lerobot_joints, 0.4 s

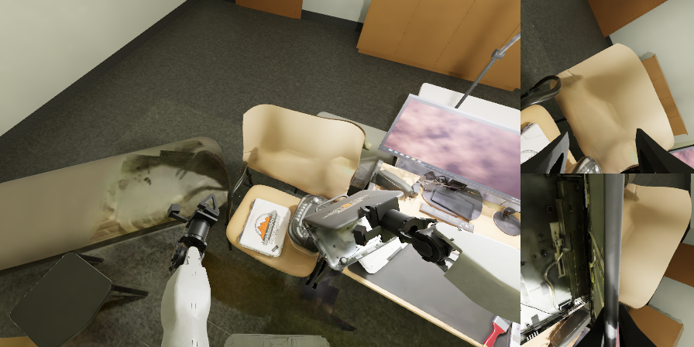R joints 1 -61 37 117 40 -16 27, 476 -220 333, 65 33 -68, 61 30 73, 10. L joints -15 -6 12 -92 50 16 11, 540 246 238, 96 -12 -24, 14 -53 83, 54. Torso joints -65. Base. Camera 162 63 996, 54 2 -84, 2 -100 -1
{"right_j1.pos": 0.8, "right_j2.pos": -61.0, "right_j3.pos": 36.6, "right_j4.pos": 117.0, "right_j5.pos": 40.3, "right_j6.pos": -15.6, "right_j7.pos": 27.3, "right_grip.pos": 11, "left_j1.pos": -15.3, "left_j2.pos": -5.7, "left_j3.pos": 11.7, "left_j4.pos": -92.1, "left_j5.pos": 50.5, "left_j6.pos": 15.9, "left_j7.pos": 10.9, "left_grip.pos": 60, "t1.pos": -65.0, "forward.pos": 0.0, "left.pos": 0.0, "turn_left.pos": 0.0}

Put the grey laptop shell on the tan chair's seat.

{"right_j1.pos": -11.0, "right_j2.pos": -51.8, "right_j3.pos": 42.2, "right_j4.pos": 113.5, "right_j5.pos": 44.4, "right_j6.pos": -8.4, "right_j7.pos": 35.9, "right_grip.pos": 0, "left_j1.pos": -16.7, "left_j2.pos": -5.9, "left_j3.pos": 10.2, "left_j4.pos": -88.3, "left_j5.pos": 63.7, "left_j6.pos": 11.6, "left_j7.pos": 16.7, "left_grip.pos": 49, "t1.pos": -65.0, "forward.pos": 0.0, "left.pos": 0.0, "turn_left.pos": 0.0}
